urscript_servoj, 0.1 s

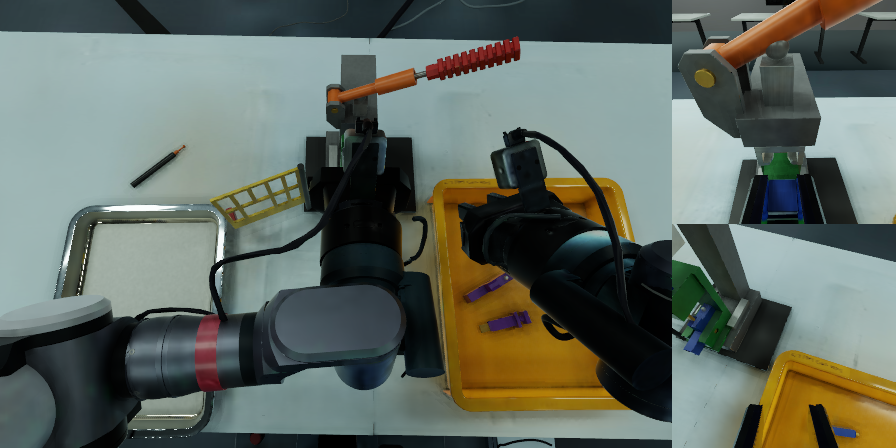R joints -34 -72 60 -137 5 57 -14, 301 -177 158, 64 23 -74, 34 -94 1, 31. L joints -43 16 -70 -99 -49 85 3, 363 -15 170, 94 0 -34, 0 -100 0, 20. Camera 139 14 612, 29 0 -96, 1 -100 1
servoj([-0.5880, -1.2644, 1.0396, -2.3989, 0.0917, 0.9938, -0.2504]) # right
rq_move(90) # right
servoj([-0.7546, 0.2873, -1.2257, -1.7304, -0.8607, 1.4852, 0.0440]) # left
rq_move(150) # left

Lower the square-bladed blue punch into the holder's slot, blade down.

rq_move(83) # right
servoj([-0.7555, 0.2884, -1.2223, -1.7367, -0.8501, 1.4863, 0.0517]) # left
rq_move(62) # left
